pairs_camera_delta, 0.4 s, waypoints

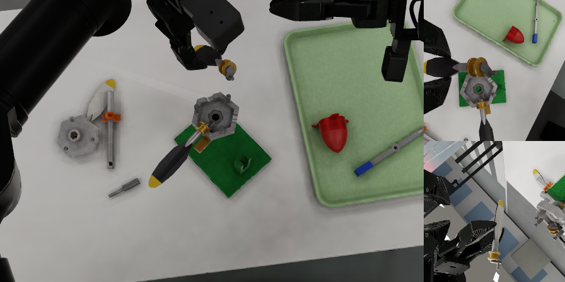R 99 -211 874, -99 -1 12, -10 50 -86, 24. L -2 -135 895, 27 39 88, -76 65 -5, 30. Camera 1082, 0 -29 -96

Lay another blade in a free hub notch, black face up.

R: position x=+0 y=+0 z=+0 rotation rx=+0.0 ry=+0.0 rz=+0.1 grip=+1 | L: position x=-14 y=-11 z=+19 rotation rx=+16.7 ry=-14.3 rz=+15.1 grip=-12
